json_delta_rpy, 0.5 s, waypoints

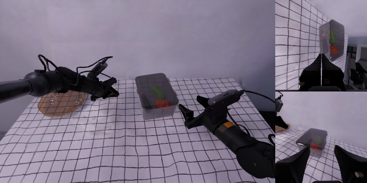R 290 -168 184, 90 34 -27, 38 -91 13, 71. L 378 122 147, 37 -59 -72, 10 -75 66, 0. Camera 7 17 549, 69 2 -72, 0 -100 -2

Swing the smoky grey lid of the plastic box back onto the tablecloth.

{"right": {"position": {"x": 11.7, "y": 14.1, "z": -0.8}, "rotation": {"roll": -1.6, "pitch": -2.1, "yaw": 0.5}, "grip": 0.70}, "left": {"position": {"x": 21.2, "y": -21.9, "z": -17.2}, "rotation": {"roll": -4.7, "pitch": 3.3, "yaw": -0.7}}}
